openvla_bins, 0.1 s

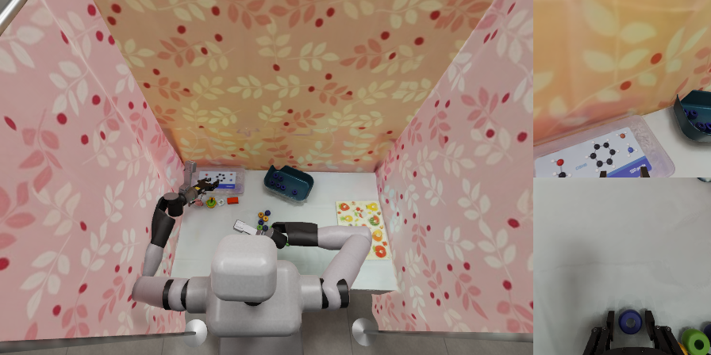R -85 297 1340, -46 22 86, 42 -80 43, 36. L -257 18 1341, 46 -34 82, 88 28 -38, 41. Camera 1338, 0 -47 -88

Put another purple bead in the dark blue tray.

128 126 127 129 128 128 51 128 128 128 128 128 128 153
